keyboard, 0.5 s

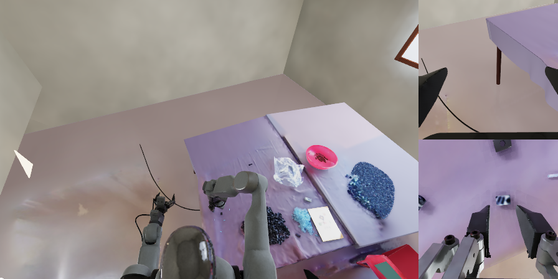R 6 1314 563, 0 100 0, -37 0 -93, 29. L -303 1176 615, 9 29 95, 100 2 -10, 98. Camera 1348, -1 73 68, 100 2 0

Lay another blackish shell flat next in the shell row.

R> f19 s2 q7
